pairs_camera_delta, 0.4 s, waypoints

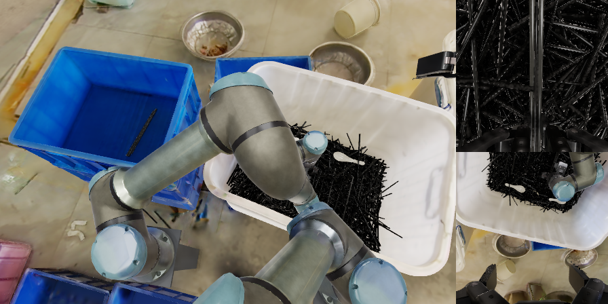R 392 -141 493, 10 -12 99, -99 -8 9, 87. L 296 82 1147, 6 37 93, -93 -32 19, 13. Camera 1463, -7 -37 -93

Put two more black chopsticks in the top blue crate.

L: position x=-28 y=-71 z=-124 rotation rx=+0.0 ry=+0.0 rz=+0.0 grip=-13
